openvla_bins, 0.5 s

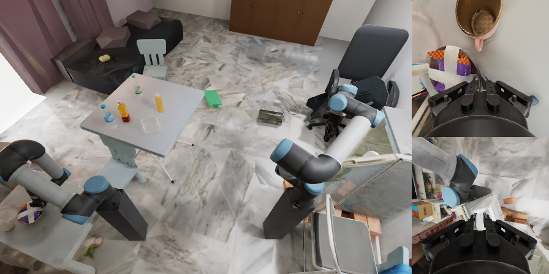R 682 4 1228, -8 84 53, 23 -50 83, 18. L -1173 493 1569, -23 70 68, 73 -33 59, 8. Camera 2066, 0 -62 -79

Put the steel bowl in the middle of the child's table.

128 128 128 128 128 128 53 128 130 131 128 128 128 85
